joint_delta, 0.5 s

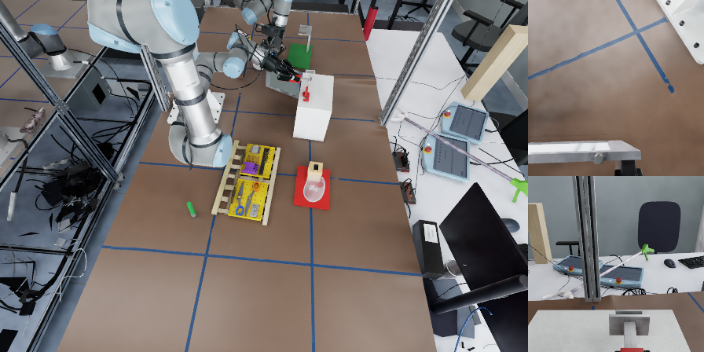R joints 15 -52 111 -99 35 83, 501 -74 283, 90 -10 -42, -11 -99 0, 21. L joints -41 -113 -116 -87 -132 54, 369 203 190, -18 -19 -96, -88 46 7, 14. Camera 422 -1125 1014, -3 57 -82, 100 8 1

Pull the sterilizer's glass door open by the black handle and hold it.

R569630259669546429479 L500500500500500500487
